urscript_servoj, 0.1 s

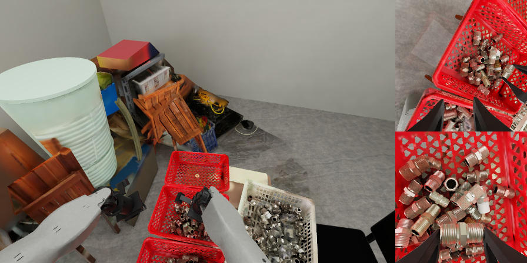R joints -15 5 24 66 59 -35 58, 576 73 108, 20 28 -94, 94 -33 10, 44. L joints 14 55 -39 -98 122 32 -44, 530 278 228, 31 -31 -90, 33 -85 41, 30. Torso joints -265. Base. Camera 157 61 968, 75 -1 -66, -1 -100 0
servoj([-0.2559, 0.0931, 0.4138, 1.1439, 1.0279, -0.6042, 1.0101]) # right
rq_move(130) # right
servoj([0.2491, 0.9559, -0.6765, -1.7058, 2.1345, 0.5635, -0.7628]) # left
rq_move(170) # left
set_torso([-0.265])
set_base([0.000, 0.000, 0.0000])

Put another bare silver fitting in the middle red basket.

servoj([-0.2615, 0.0835, 0.4078, 1.1069, 1.0221, -0.5811, 0.9855]) # right
rq_move(145) # right
servoj([0.2498, 0.9579, -0.6773, -1.7061, 2.1345, 0.5627, -0.7628]) # left
rq_move(167) # left
set_base([0.000, 0.000, 0.0004])
